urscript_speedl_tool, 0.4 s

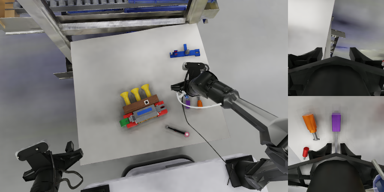R 189 735 234, 2 98 21, -100 1 4, 21. L -259 601 -7, -22 82 52, -92 0 -39, 58. Camera 750, 1 96 27, 100 -1 0

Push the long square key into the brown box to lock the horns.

speedl(in_tool([0.000, 0.000, 0.001, 0.00, 0.00, 0.00]), a=5) # right
rq_move(255) # right
speedl(in_tool([0.000, 0.000, 0.000, 0.00, 0.00, 0.00]), a=5) # left
rq_move(81) # left
